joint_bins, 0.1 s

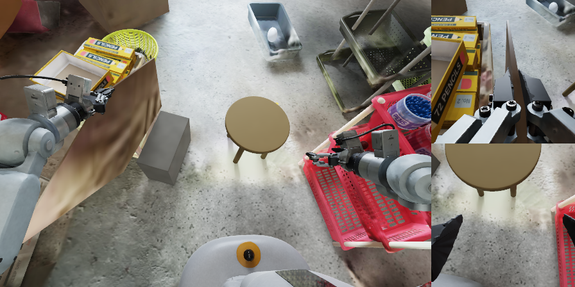R joints -104 -17 84 137 150 -29 61, 415 -204 575, 55 10 -83, 16 -99 -1, 92. L joints 32 3 -4 -94 -86 27 18, 597 463 653, 83 -28 -48, -32 -95 0, 8. Camera 159 203 1198, 42 -9 -90, -5 -100 8

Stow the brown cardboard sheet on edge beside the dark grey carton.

128 128 128 128 128 128 128 255 129 128 130 128 128 124 128 0
